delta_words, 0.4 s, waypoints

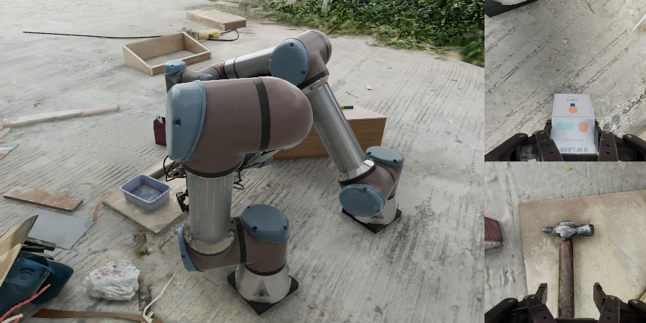R -226 744 1272, 0 100 -1, 77 -1 -63, 64. L -124 788 908, 0 100 0, -95 0 -30, 52. Camera 845, 0 54 84, 100 -1 0

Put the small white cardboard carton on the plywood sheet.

R right 126 up 65 away 67 tipnear 3 cw 5 tipright 1 open 1 L left 62 up 57 away 112 cw 35 close 39
